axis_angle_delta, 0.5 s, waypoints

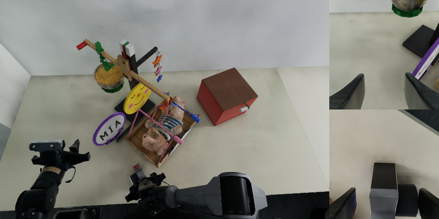R 112 64 59, 31 15 -94, -45 89 -1, 66. L 226 296 272, 83 1 -56, 0 -100 -1, 40. Camera -3 4 895, 48 -5 -88, -7 -100 2

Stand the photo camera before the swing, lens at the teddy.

right position: 0.7 -0.1 -1.6; rotation: 0.51 0.17 -0.84 1.6; gripper: 6.6
left position: 0.0 0.0 0.1; rotation: 0.05 1.00 0.08 0.7; gripper: 4.0
